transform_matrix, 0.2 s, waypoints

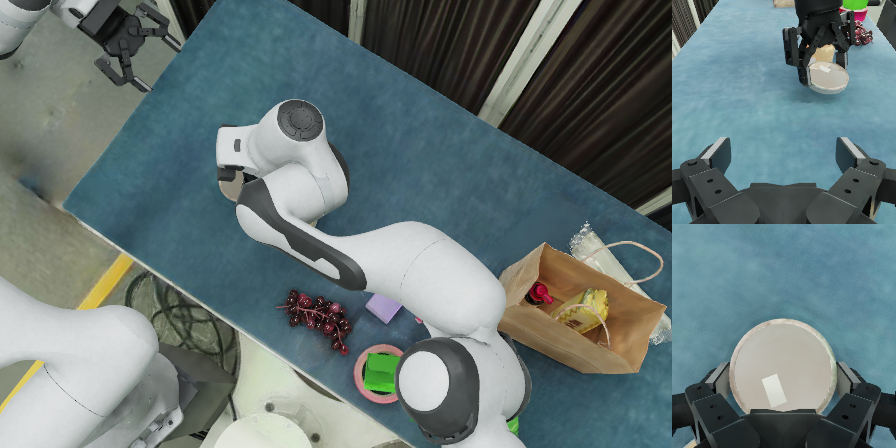R 410 329 42, -22 29 -93, 81 59 -1, 81. L 477 550 125, 5 -83 -56, -100 -6 1, 85. Camera 202 -32 1377, 18 13 -98, 59 -81 0
right matrix: -0.545 0.809 -0.220 0.410 0.756 0.587 0.289 0.329 0.363 -0.009 -0.932 0.042; gripper: 0.081
left matrix: 0.041 -0.998 0.048 0.477 -0.559 -0.062 -0.827 0.550 0.828 0.007 -0.560 0.125; gripper: 0.085

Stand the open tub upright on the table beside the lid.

right matrix: -0.551 0.802 -0.230 0.412 0.745 0.598 0.296 0.336 0.375 -0.008 -0.927 0.023; gripper: 0.066
left matrix: 0.035 -0.998 0.043 0.481 -0.536 -0.055 -0.842 0.553 0.843 0.006 -0.537 0.134
